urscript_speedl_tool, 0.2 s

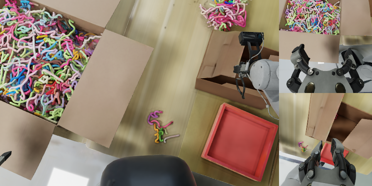R 356 1000 315, -3 92 39, 100 4 -1, 27. L -452 929 51, 27 60 75, 94 -2 -33, 121. Camera 1259, 0 98 22, 100 0 0

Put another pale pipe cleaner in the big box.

speedl(in_tool([-0.065, -0.071, -0.026, 0.08, 0.03, -0.38]), a=5) # right
rq_move(195) # right
speedl(in_tool([0.000, 0.000, 0.000, 0.00, 0.00, 0.00]), a=5) # left
rq_move(0) # left
